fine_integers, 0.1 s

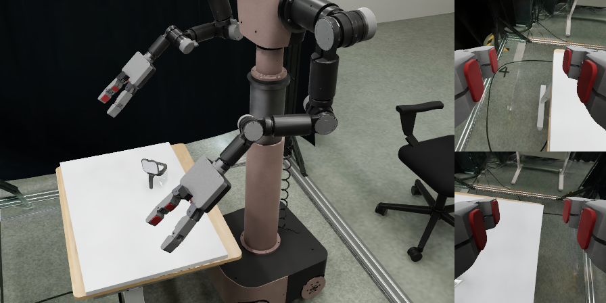R 538 -414 268, 75 -1 -66, 1 -100 3, 106. L 612 408 264, 75 0 -66, -1 -100 -1, 106. Base. Camera 921 1470 1306, -37 -74 -56, -89 45 0
53848,-41432,26807,28441,360,12801,10591,61201,40841,26406,-28589,236,-12900,10600,0,0,0

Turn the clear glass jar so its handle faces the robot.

53852,-41436,26811,28437,358,12803,10600,61212,40838,26430,-28588,222,-12893,10600,831,-523,47
